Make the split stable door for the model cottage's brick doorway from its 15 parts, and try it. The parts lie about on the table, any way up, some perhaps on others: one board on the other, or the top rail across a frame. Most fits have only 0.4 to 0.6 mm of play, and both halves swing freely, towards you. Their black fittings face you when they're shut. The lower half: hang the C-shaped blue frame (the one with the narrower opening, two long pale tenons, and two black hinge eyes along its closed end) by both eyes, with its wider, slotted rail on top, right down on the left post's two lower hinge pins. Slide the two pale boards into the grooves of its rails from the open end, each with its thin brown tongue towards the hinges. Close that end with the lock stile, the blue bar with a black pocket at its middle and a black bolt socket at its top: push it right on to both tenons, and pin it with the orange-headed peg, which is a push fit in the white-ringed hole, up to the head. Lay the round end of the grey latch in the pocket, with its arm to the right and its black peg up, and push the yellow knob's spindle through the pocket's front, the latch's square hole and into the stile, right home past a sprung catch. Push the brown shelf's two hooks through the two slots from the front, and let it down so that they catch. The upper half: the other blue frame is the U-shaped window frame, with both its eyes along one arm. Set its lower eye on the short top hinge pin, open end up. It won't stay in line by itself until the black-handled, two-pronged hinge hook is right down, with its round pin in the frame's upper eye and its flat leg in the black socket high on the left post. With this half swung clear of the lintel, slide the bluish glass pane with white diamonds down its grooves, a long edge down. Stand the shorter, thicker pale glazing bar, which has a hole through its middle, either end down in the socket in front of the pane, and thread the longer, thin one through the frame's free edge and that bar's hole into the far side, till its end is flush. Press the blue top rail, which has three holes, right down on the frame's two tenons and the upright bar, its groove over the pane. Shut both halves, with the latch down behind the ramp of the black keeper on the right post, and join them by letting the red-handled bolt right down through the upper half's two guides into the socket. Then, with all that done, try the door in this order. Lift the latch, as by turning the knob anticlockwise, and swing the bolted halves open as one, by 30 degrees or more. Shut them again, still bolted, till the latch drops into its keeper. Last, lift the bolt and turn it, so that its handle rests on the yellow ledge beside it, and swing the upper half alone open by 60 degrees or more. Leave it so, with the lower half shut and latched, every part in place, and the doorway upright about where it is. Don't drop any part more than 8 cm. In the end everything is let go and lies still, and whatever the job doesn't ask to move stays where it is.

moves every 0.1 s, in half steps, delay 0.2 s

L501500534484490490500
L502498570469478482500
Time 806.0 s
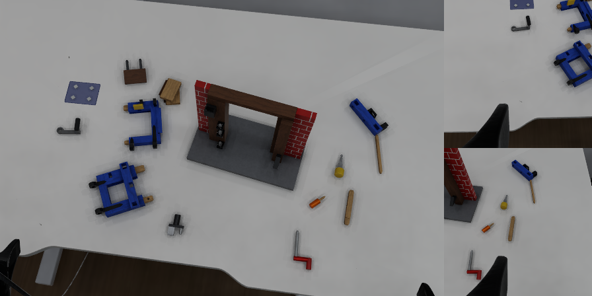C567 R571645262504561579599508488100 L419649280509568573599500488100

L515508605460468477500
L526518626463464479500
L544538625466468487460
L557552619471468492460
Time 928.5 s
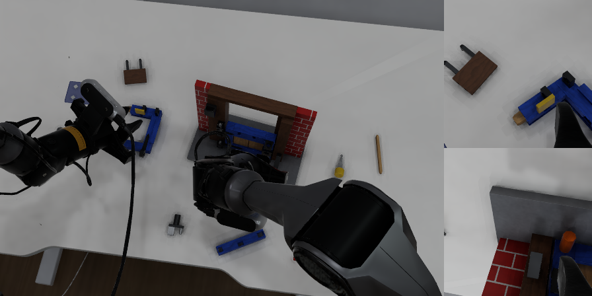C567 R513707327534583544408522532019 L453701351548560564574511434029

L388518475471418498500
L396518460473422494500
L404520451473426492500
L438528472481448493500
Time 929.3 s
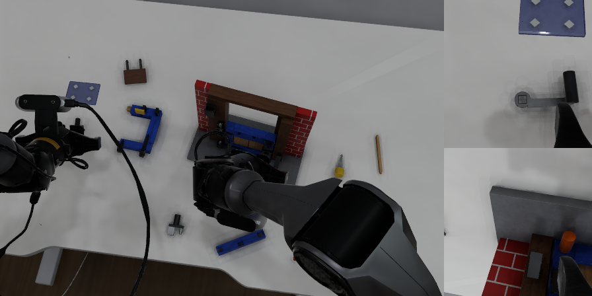C567 R513707327534583544408522532019 L424708347501576565600500499029

L494502501
L494502501
L496502501
hold
hold
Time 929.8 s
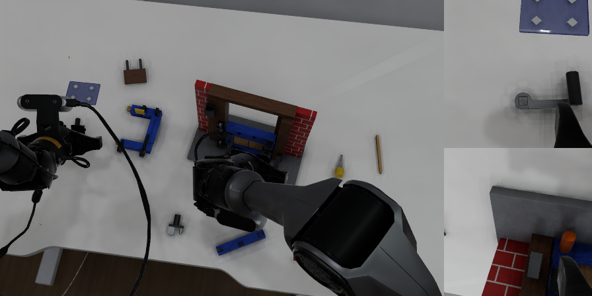C567 R513707327534583544408522532019 L424709347501576565600500499029

hold
hold
L499510508
L499520520
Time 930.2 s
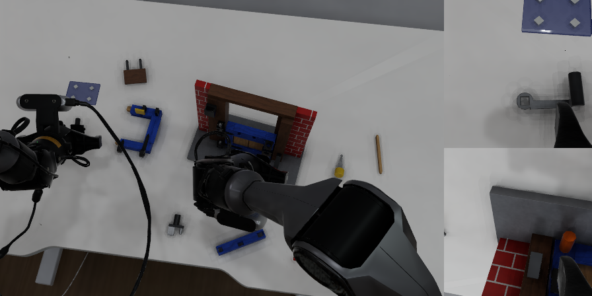C567 R513707327534583544408522532019 L424709347500576565600500500029

L500528526
L502530528
L502524526
L504518526
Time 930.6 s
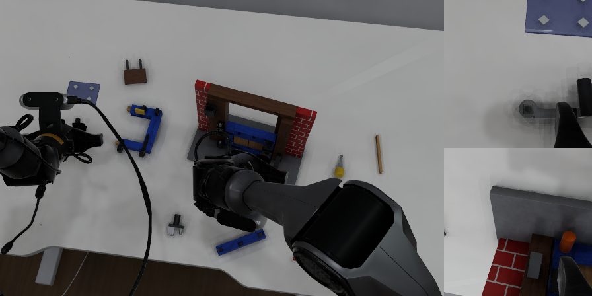C567 R513707327534583544408522532019 L423714350499577564600500501029

L502508518
L504502512
L503496508506502499472
L503494508506502499472
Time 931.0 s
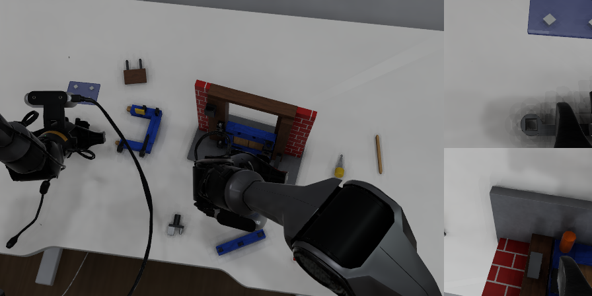C567 R513707327534583544408522532019 L423717353499577563600500501029

L505494505504502499486
L505494503504502499493
L503496504504502499493
L501496504502502500493
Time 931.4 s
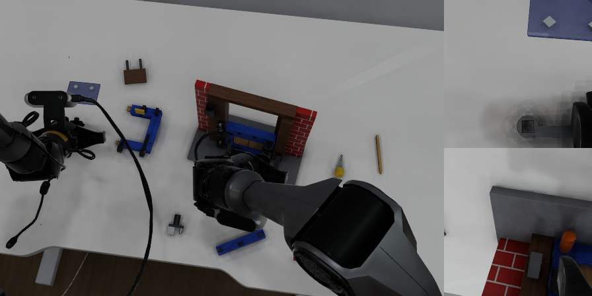C567 R513707327534583544408522532019 L423717353499577564600500501008

L500498500
hold
hold
hold
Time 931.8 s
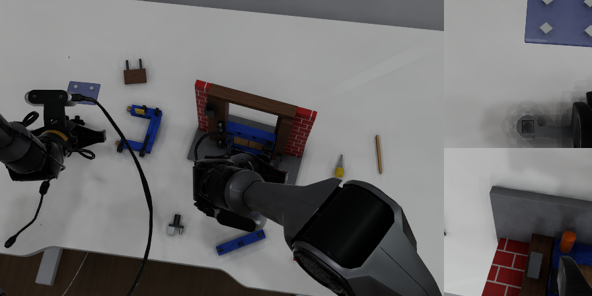C567 R513707327534583544408522532019 L424716354500576565600500500008

L500480498
L500460498
L516464482499520506493
L531478461495542511493
L548500441492562515493
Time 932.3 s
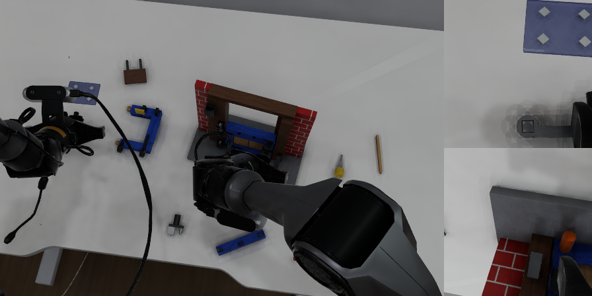C567 R513707327534583544408522532019 L424712354501575566600499500008

L559510431492574515493
L564514420494578513493
L567514414495578509493
L568508406497578505493
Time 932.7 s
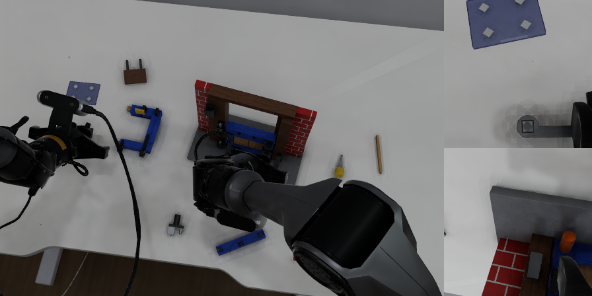C567 R513707327534583544408522532019 L432712346517578560595505468008

L569504400496578503493
L567500390498580498493
L564496380497580494493
L561490370497578490493
